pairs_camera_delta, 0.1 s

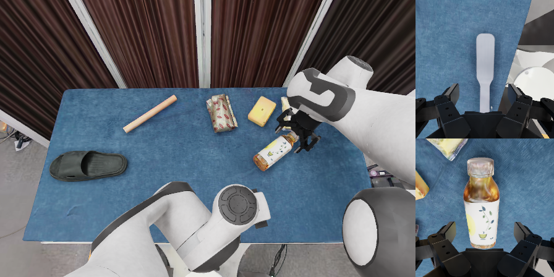R 271 8 848, -29 58 76, 60 73 -32, 82. L 57 239 733, 1 38 92, 23 90 -38, 70. Camera 883, -1 -39 -92

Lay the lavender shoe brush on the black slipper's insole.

R: rotation rx=+0.1 ry=+0.0 rz=+0.0 grip=-1 | L: position x=+10 y=+3 z=+12 rotation rx=-0.7 ry=-0.4 rz=-1.0 grip=+1
